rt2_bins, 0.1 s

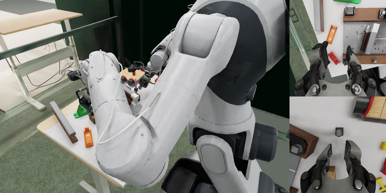R 446 -146 43, 45 11 -89, 19 -98 -2, 30. L 391 286 216, 48 -12 -87, -26 -97 0, 39. Camera -114 660 698, 44 -67 -60, -83 -55 0

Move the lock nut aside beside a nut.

0 124 122 129 128 132 130 191 128 128 128 128 128 128 172
